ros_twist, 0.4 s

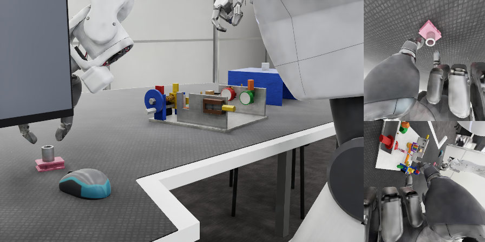R 460 -213 266, -51 41 -75, -85 -16 50, 26, tips -51 -79 195, -48 -112 195, -28 -79 94, -8 -80 88, 11 -86 81. L 330 513 59, 0 0 -100, 33 94 0, 34, tips -51 77 191, -49 121 192, -26 85 90, -5 87 85, 13 92 75. Camera -397 926 251, 67 -72 -20, -73 -68 0

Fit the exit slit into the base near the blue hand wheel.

right_twist: {linear: {x: 0.000, y: 0.000, z: 0.000}, angular: {x: 0.00, y: 0.00, z: 0.00}}
right_gripper: {position: 0.028}
right_thumb: {thumb_x: 0.000, thumb_y: 0.000, thumb_z: 0.000}
right_index: {index_x: 0.000, index_y: 0.000, index_z: 0.000}
right_middle: {middle_x: 0.000, middle_y: 0.000, middle_z: 0.000}
right_ring: {ring_x: 0.000, ring_y: 0.000, ring_z: 0.000}
right_little: {little_x: 0.000, little_y: 0.000, little_z: 0.000}
left_twist: {linear: {x: -0.001, y: -0.001, z: -0.020}, angular: {x: 0.00, y: 0.00, z: 0.00}}
left_gripper: {position: 0.037}
left_thumb: {thumb_x: 0.000, thumb_y: 0.000, thumb_z: 0.000}
left_index: {index_x: 0.000, index_y: 0.000, index_z: 0.000}
left_middle: {middle_x: 0.000, middle_y: 0.000, middle_z: 0.000}
left_ring: {ring_x: 0.000, ring_y: 0.000, ring_z: 0.000}
left_little: {little_x: 0.000, little_y: 0.000, little_z: 0.000}
